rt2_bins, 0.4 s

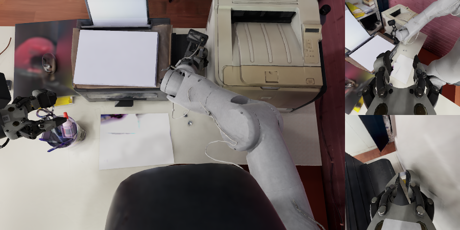R 641 -127 140, 75 -41 -51, -46 -89 4, 16. L 344 272 457, 38 -85 -36, -88 -46 16, 55. Camera 188 5 1017, 23 -1 -97, -4 -100 0

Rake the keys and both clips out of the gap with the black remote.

0 133 128 128 131 127 130 255 128 128 128 128 128 128 137
